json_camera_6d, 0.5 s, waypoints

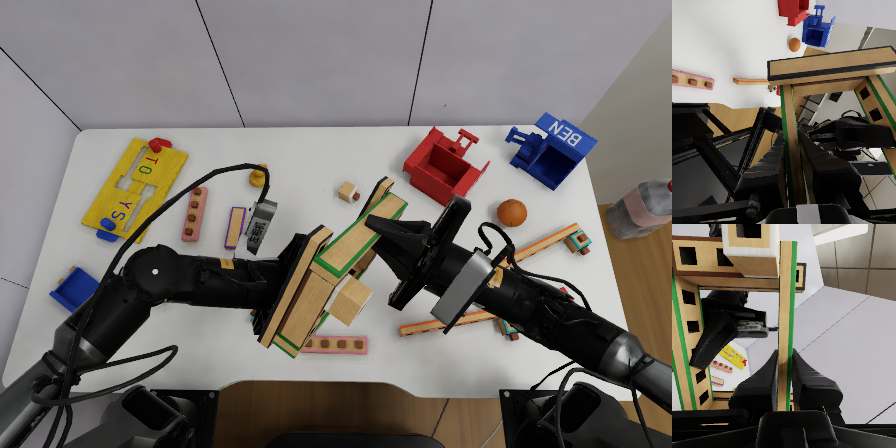R 43 8 507, -90 -44 -1, 38 -77 -51, 15. L -9 89 571, 87 15 47, 41 -76 -51, 15. Camera 854, -4 -40 -92
{"right": {"position": [0.043, 0.008, 0.507], "rotation": [-0.213, 0.467, -0.858, 0.382, -0.769, -0.513], "gripper": 0.015}, "left": {"position": [-0.009, 0.089, 0.571], "rotation": [-0.282, -0.639, 0.716, 0.407, -0.755, -0.514], "gripper": 0.015}}

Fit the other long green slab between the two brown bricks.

{"right": {"position": [0.036, 0.024, 0.536], "rotation": [-0.263, 0.446, -0.856, 0.304, -0.804, -0.512], "gripper": 0.000}, "left": {"position": [-0.004, 0.053, 0.556], "rotation": [-0.344, -0.640, 0.687, 0.304, -0.768, -0.564], "gripper": 0.000}}
